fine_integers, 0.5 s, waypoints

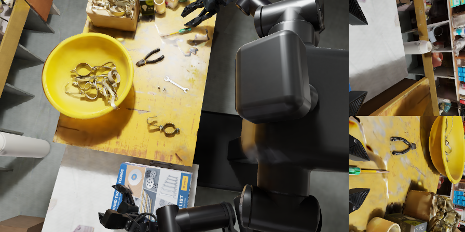R 280 -493 80, 75 33 -57, 41 -91 1, 47. L 478 333 82, 76 -22 -61, -28 -96 0, 103. Camera 230 165 1047, 3 -20 -98, -99 -15 0
27965,-49279,8048,-25642,-5546,-13524,4738,47819,33326,8249,26827,-3845,13312,10300

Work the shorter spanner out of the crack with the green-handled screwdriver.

25122,-49703,5304,-25655,-5498,-13459,4640,47819,33326,8249,26827,-3845,13312,10300
